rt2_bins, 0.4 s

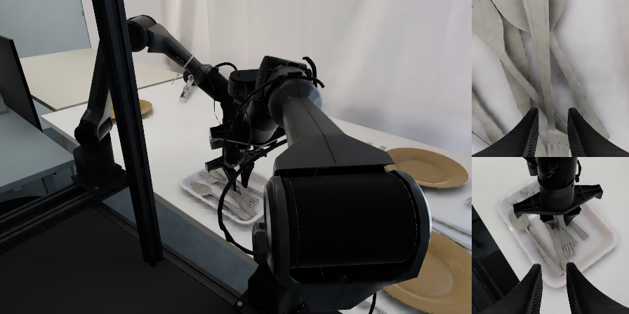R 114 -129 222, 38 55 -74, 82 -57 1, 20. L 206 -20 31, -2 -13 -99, 92 -40 3, 25. Camera -320 -487 510, 65 58 -49, 67 -74 0

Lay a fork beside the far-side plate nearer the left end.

0 128 128 128 128 128 128 203 128 128 128 128 128 128 196
